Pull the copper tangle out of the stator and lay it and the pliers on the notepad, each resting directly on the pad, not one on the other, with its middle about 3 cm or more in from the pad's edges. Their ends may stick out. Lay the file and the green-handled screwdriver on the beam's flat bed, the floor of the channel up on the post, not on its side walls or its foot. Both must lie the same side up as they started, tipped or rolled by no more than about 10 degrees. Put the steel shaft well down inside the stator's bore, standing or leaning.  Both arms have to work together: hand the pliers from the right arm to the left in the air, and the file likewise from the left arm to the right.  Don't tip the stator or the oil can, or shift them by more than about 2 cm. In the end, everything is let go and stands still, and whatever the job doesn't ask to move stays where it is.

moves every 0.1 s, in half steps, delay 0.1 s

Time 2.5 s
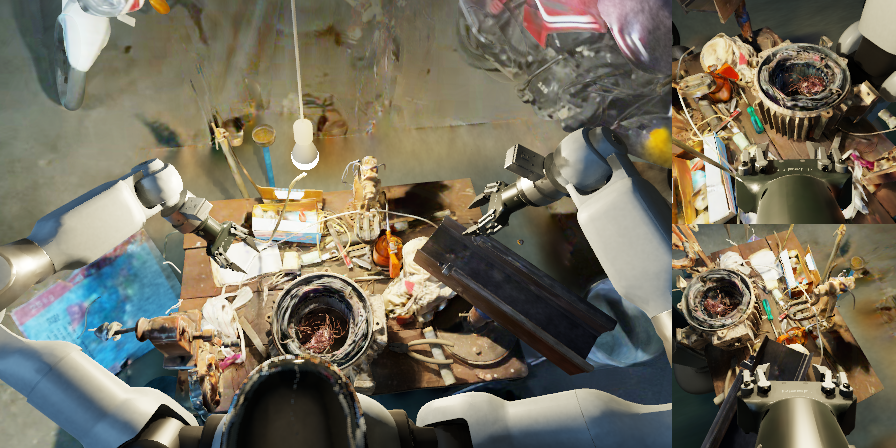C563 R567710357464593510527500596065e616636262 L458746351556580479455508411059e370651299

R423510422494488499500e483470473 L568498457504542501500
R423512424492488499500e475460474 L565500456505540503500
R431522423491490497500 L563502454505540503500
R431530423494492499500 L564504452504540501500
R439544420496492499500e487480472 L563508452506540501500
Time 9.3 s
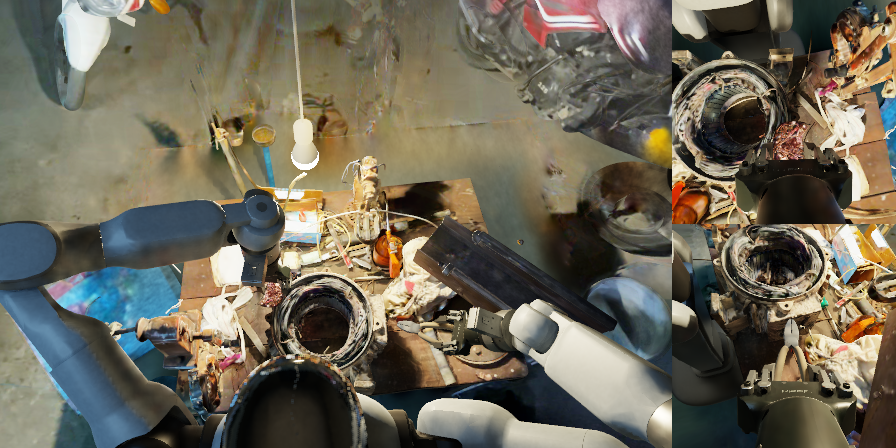C563 R554755314456588518526493596049e607624240 L464751333505599489400506503045e384646310

R438448538497502509490 L457550591511478502490
R429462537497502509490 L465558590511480502490
R423468536499502508490 L466560592511480502490
R420476539499502508490 L471566587509482503490
R419480537499502506490 L473568588509482503490
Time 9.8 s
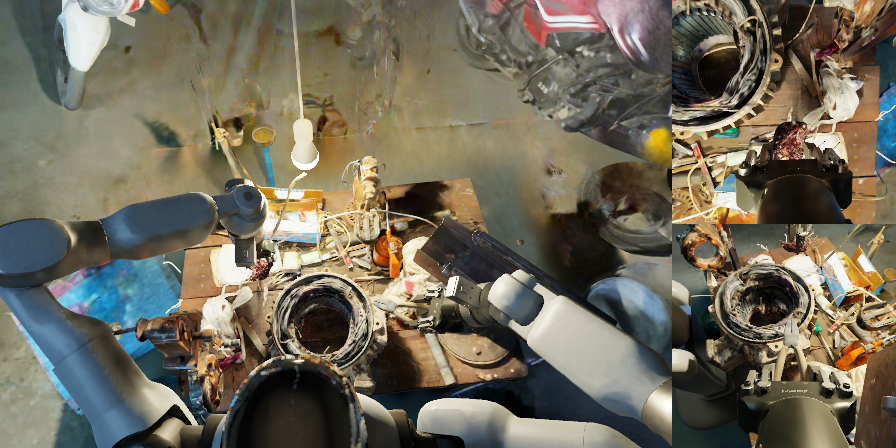C563 R538746323451585518531498595049e610627247 L455766356504600500401504487045e384653314

R417486535499502506490 L476576582509484503490
R417488537501502506490 L477582577509484503490
R419494535501502506490 L483582554506488501490
R421498535501502504490 L487576541504492501490
R428502529500502502490 L494566521
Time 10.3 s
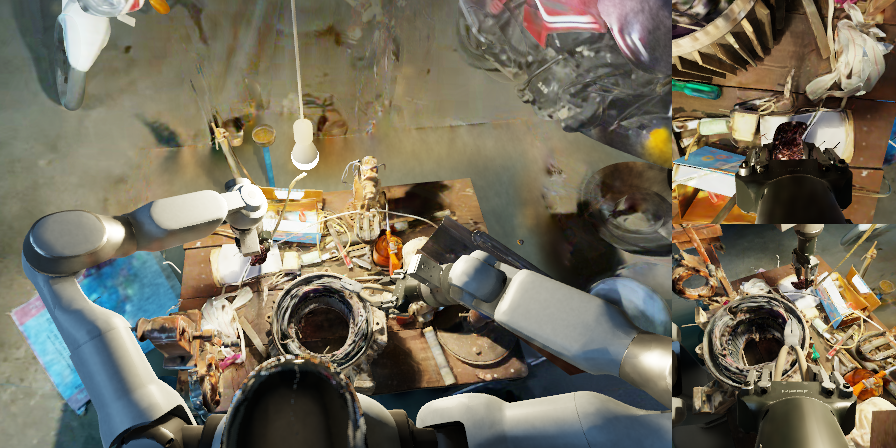C563 R519744333448583520536500593049e611630265 L450786372502600506403503476044e389663321

R434502526500502502490 L499556514
R441502523503502504490 L499544508
R447502522 L499538506
R456502516 L501530504
R462500517500500502490 L500524502
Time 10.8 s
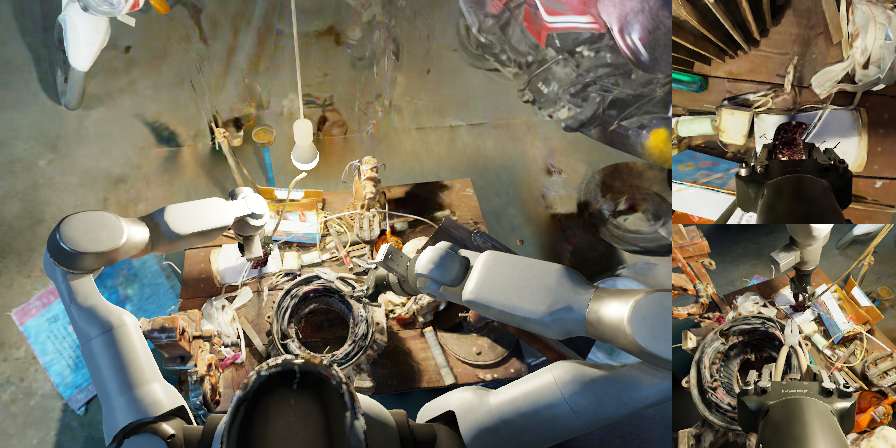C563 R506746338448583521538500592049e605628281 L450797373501600506403503476044e391669324

R466500516 L502518502
R468500514502502502490 L503516504
R479498508e497506517 L502510502
R490496500e505508505 L500502502
R496496501 L503498504
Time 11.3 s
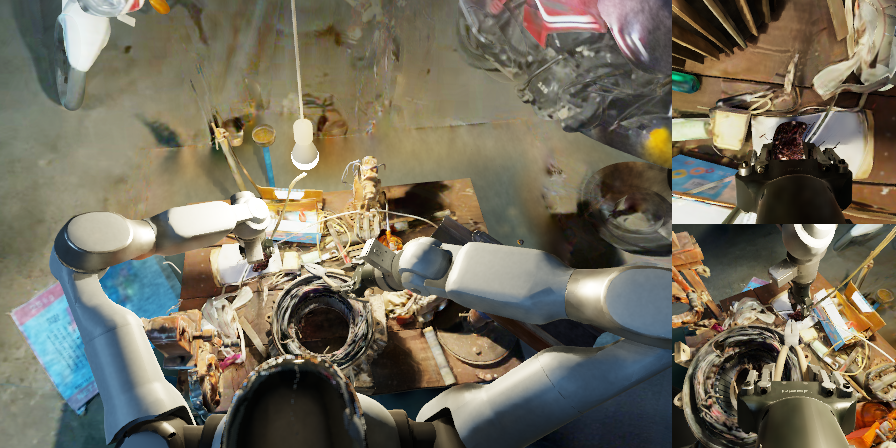C563 R501746341448582522540500592049e601628287 L450801373501600506403503476044e392671325

R496496501
R496496501
R496496501
R496496499
R496496499
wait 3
